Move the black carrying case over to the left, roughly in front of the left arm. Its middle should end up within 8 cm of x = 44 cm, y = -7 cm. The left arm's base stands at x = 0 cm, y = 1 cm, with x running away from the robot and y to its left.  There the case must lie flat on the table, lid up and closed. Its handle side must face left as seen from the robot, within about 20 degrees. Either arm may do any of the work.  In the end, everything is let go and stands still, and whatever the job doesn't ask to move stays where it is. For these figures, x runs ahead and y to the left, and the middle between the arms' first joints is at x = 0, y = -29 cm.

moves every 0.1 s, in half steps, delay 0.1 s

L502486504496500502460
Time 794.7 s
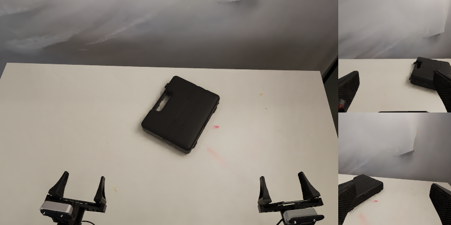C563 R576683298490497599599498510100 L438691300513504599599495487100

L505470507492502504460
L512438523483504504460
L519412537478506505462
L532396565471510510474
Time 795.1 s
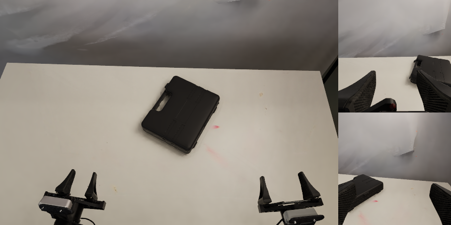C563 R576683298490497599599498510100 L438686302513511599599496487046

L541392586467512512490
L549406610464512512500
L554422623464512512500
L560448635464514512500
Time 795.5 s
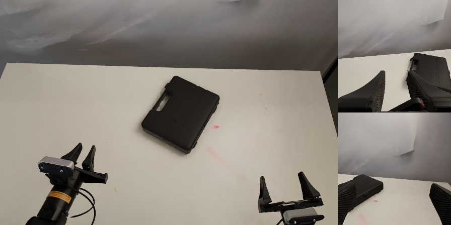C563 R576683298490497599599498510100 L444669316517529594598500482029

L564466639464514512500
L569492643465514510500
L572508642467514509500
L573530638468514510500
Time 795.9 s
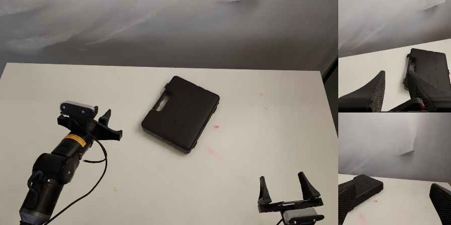C563 R576683298490497599599498510100 L454664340520549585597503475029

L574544634471514510500
L573560625472514508500
L573574619472514508500
L573590609472514508500
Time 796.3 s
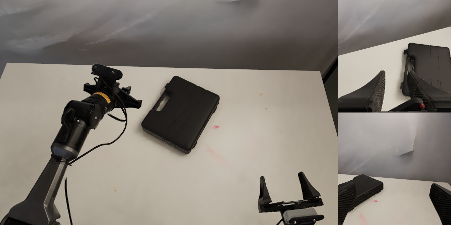C563 R576683298490497599599498510100 L465674363522565573595504468029

L572600601472514508500
L571610590474514507500
L568618582475512508500
L566626568475512508500
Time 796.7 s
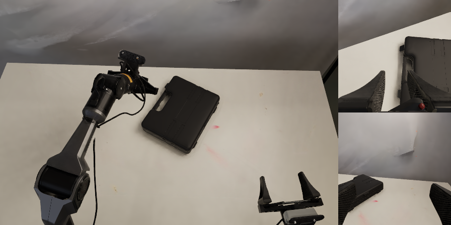C563 R576683298490497599599498510100 L475692380522577560592503461029

L564632558475514508500
L554624542479512506500
L545612530482512506500
L534582518487508503500
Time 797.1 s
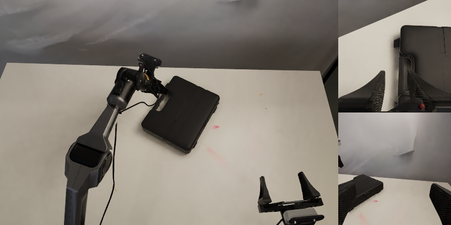C563 R576683298490497599599498510100 L483715389521585548589503455028

L530556511490508502500
L520526504496506499500
L516506500
L514494499
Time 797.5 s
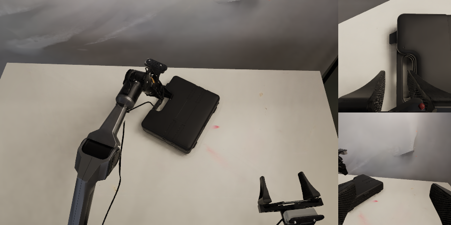C563 R576683298490497599599498510100 L486726391521588542588502453028

L513492497
L511492499
L511492499
L511492499
L508494499
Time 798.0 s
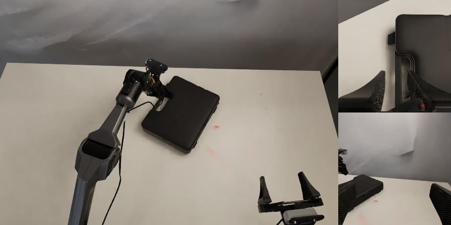C563 R576683298490497599599498510100 L487725391522588542588501452028

L504498498
hold
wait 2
L504528508491500505500
L506552518485500509500
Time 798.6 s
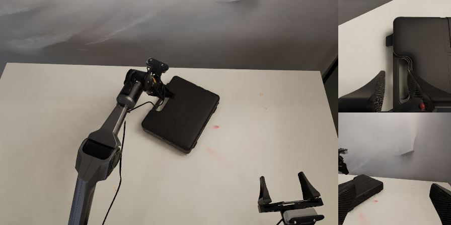C563 R576683298490497599599498510100 L488725392523588542587501451028

L505572512485498509500
L497580500489498507500
L493568499495498503500
L493540505
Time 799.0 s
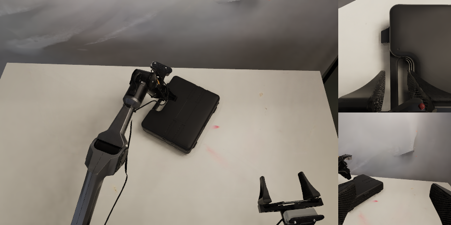C563 R576683298490497599599498510100 L489736392521591535587499451028

L495524509
L495518509
L495520509
L496518507
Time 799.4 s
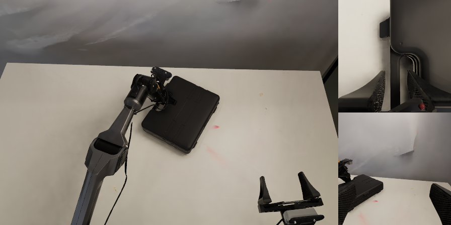C563 R576683298490497599599498510100 L489742392520592535587499451028

L496514507
L496514505
L496516505
L496518505
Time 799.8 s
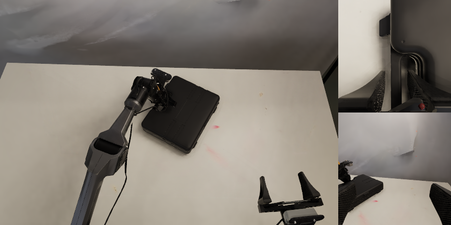C563 R576683298490497599599498510100 L489744392520591535587500451028

L497512503
L497508503
L499504502
L499504502
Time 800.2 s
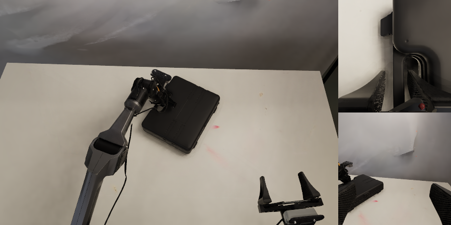C563 R576683298490497599599498510100 L488746393520591536587500451028

L499504502
L499504502
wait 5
L498502499499498502472
L498502499499498502472
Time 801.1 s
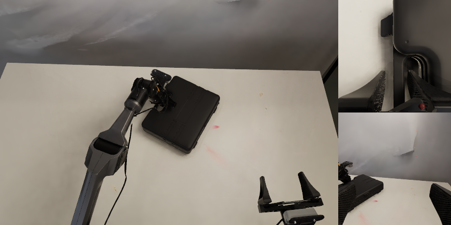C563 R576683298490497599599498510100 L489746393520591537587500451021

L498502499499500502486
L497502500499500502488
L497502500499500502488
L498500499500500500488
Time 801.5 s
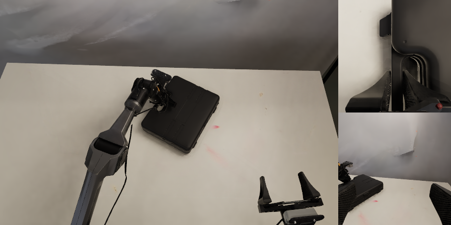C563 R576683298490497599599498510100 L489746393520591537587500451013

L493494496
L489488494500498500490
L472484487500494500490
L454478480500490500490
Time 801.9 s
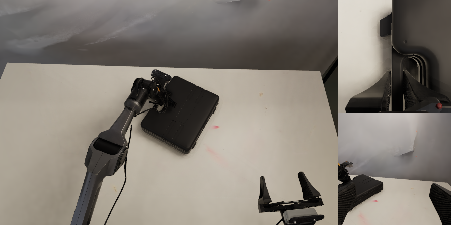C563 R576683298490497599599498510100 L488746392520591537587501451013

L425478469500482500490
L397476464501476498490
L374478461503468500490
L364476461504466498490
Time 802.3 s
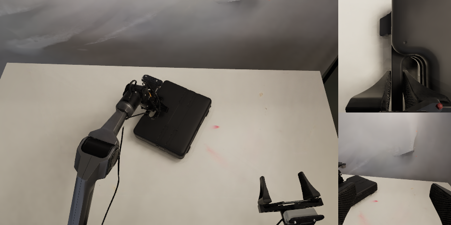C563 R576683298490497599599498510100 L478746385516592535590501457013

L361476461507464498490
L361476458508466496490
L364474458510466498490
L365474459510466498490
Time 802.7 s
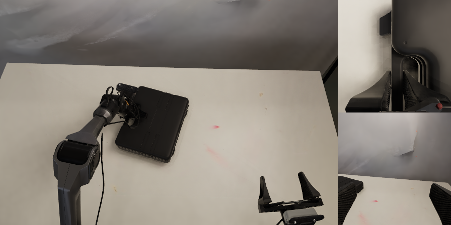C563 R576683298490497599599498510100 L455746376508593536597501474013

L379476465510468498490
L388476470510470498490
L414480481510476498490
L432484488510482498490
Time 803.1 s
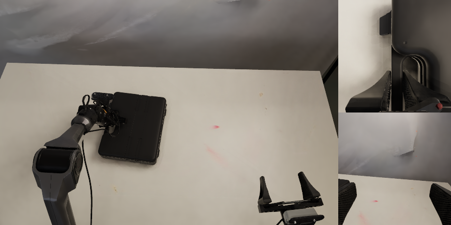C563 R576683298490497599599498510100 L436746368502593537599502490013

L458488497510488498490
L473492501510492498490
L485496506508496499490
L488498508508498499490
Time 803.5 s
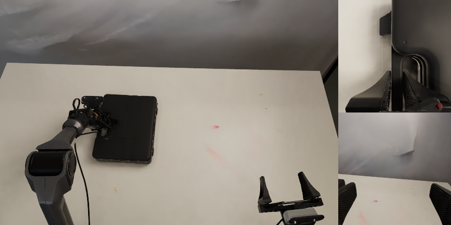C563 R576683298490497599599498510100 L430746366501592538600501496013

L489498507507498501490
L489496507507498501490
L489496507507498501490
L489496507507498501490
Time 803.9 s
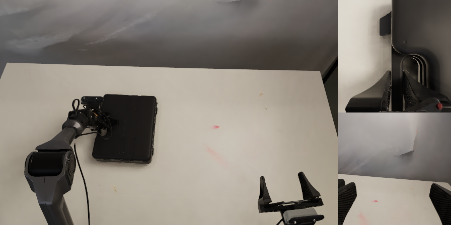C563 R576683298490497599599498510100 L430746366501592539600500496013

L489496507507498501490
L491496508
L492498506
L493498505
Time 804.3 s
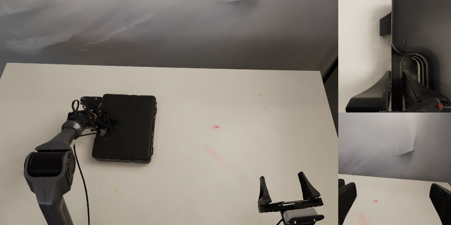C563 R576683298490497599599498510100 L429746366501591541600501497013

L497498503
hold
L504498501
L504498501
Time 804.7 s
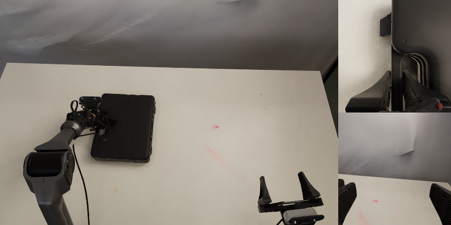C563 R576683298490497599599498510100 L428746367500591542600501497013

hold
L503498500
L504498501
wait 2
L503498500498500499516
L501498498500500500516
L501500498500500500512
L500502497
hold
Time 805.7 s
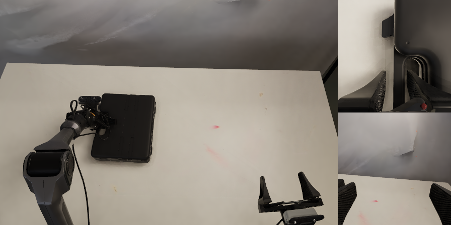C563 R576683298490497599599498510100 L428745367500591543600501498027

hold
L501484496
L501468493
L501436486502500501500
L499410479504502501500
L498388462514502501500
L498380446522502502500
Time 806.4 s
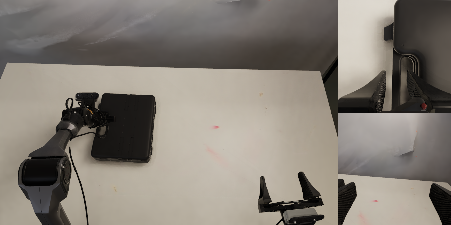C563 R576683298490497599599498510100 L428734366501589545600500499027

L495396431522502502500
L496412427522502502500
L494438438517502501500
L495458449516502500500
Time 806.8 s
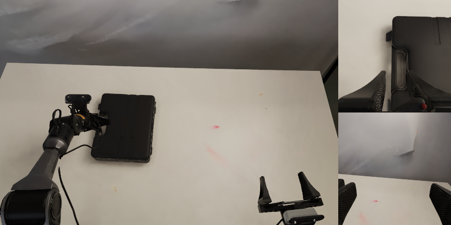C563 R576683298490497599599498510100 L429716356501583556600500498027

L493478471510502500500
L494492485
L495500496
L496502499
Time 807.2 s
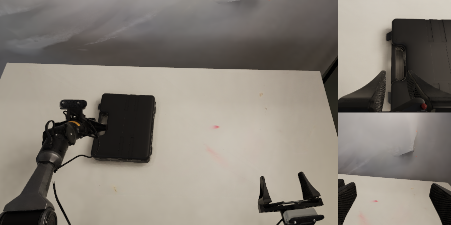C563 R576683298490497599599498510100 L429712351502580560600500497027

L496502499
L496502499
L496502499
hold
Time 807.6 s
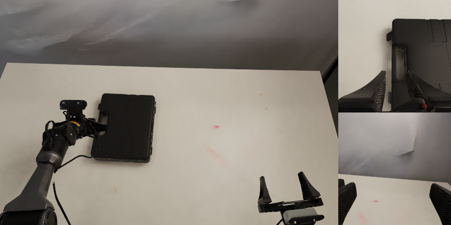C563 R576683298490497599599498510100 L428712351502580560600500497027

hold
hold
hold
hold
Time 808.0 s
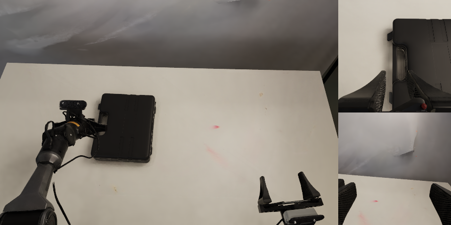C563 R576683298490497599599498510100 L428712351501580560600501497027

hold
hold
hold
hold
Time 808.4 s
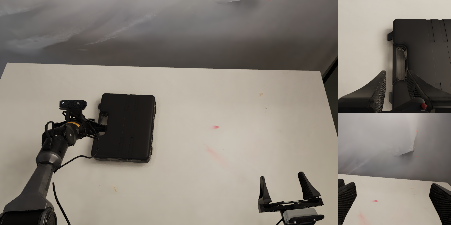C563 R576683298490497599599498510100 L428712351501580560600501497027

hold
hold
hold
hold
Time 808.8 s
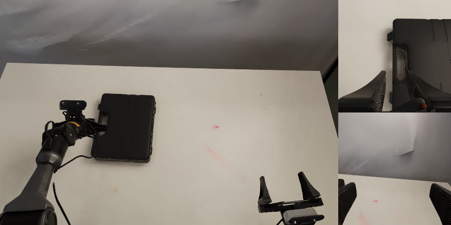C563 R576683298490497599599498510100 L428712351501580560600501497027

hold
hold
hold
hold
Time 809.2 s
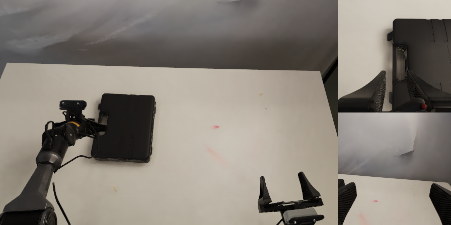C563 R576683298490497599599498510100 L428712351501580560600501497027

done
